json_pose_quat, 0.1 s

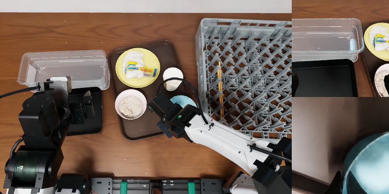R 238 -53 43, 28 2 -96, 68 -71 18, 6. L 264 249 236, 81 2 -58, 3 -100 0, 93. Camera 62 37 789, 34 0 -94, 1 -100 0
{"right": {"position": [0.238, -0.053, 0.043], "rotation": [0.045, 0.915, 0.378, 0.134], "gripper": 0.006}, "left": {"position": [0.264, 0.249, 0.236], "rotation": [0.006, -0.889, -0.012, -0.458], "gripper": 0.093}}

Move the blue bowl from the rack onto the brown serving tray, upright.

{"right": {"position": [0.238, -0.052, 0.043], "rotation": [0.041, 0.915, 0.377, 0.136], "gripper": 0.036}}
